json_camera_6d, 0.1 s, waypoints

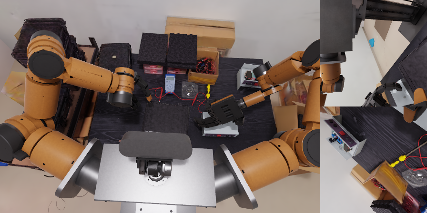R 340 24 1123, 19 -25 95, 98 13 -16, 150, tips -93 -47 167, -183 -206 116, -158 -228 112, -36 -90 44, -18 -109 36. L -89 -18 1038, 78 60 18, -57 56 60, 114, tips -97 60 160, -150 177 140, -127 200 138, -37 90 42, -18 109 35. Camera 1194, -1 -42 -91
{"right": {"position": [0.340, 0.024, 1.123], "rotation": [0.081, -0.959, -0.272, 0.978, 0.129, -0.165], "gripper": 0.150, "thumb": [-0.093, -0.047, 0.167], "index": [-0.183, -0.206, 0.116], "middle": [-0.158, -0.228, 0.112], "ring": [-0.036, -0.090, 0.044], "little": [-0.018, -0.109, 0.036]}, "left": {"position": [-0.089, -0.018, 1.038], "rotation": [-0.257, 0.576, -0.776, -0.568, 0.560, 0.603], "gripper": 0.114, "thumb": [-0.097, 0.060, 0.160], "index": [-0.150, 0.177, 0.140], "middle": [-0.127, 0.200, 0.138], "ring": [-0.037, 0.090, 0.042], "little": [-0.018, 0.109, 0.035]}}

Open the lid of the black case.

{"right": {"position": [0.341, 0.022, 1.134], "rotation": [0.530, -0.848, -0.001, 0.766, 0.479, -0.428], "gripper": 0.150, "thumb": [-0.095, -0.047, 0.167], "index": [-0.183, -0.206, 0.116], "middle": [-0.158, -0.227, 0.112], "ring": [-0.037, -0.090, 0.043], "little": [-0.018, -0.109, 0.036]}, "left": {"position": [-0.089, -0.018, 1.039], "rotation": [-0.257, 0.577, -0.775, -0.567, 0.560, 0.604], "gripper": 0.113, "thumb": [-0.097, 0.059, 0.160], "index": [-0.150, 0.177, 0.139], "middle": [-0.127, 0.200, 0.138], "ring": [-0.037, 0.091, 0.042], "little": [-0.019, 0.109, 0.035]}}
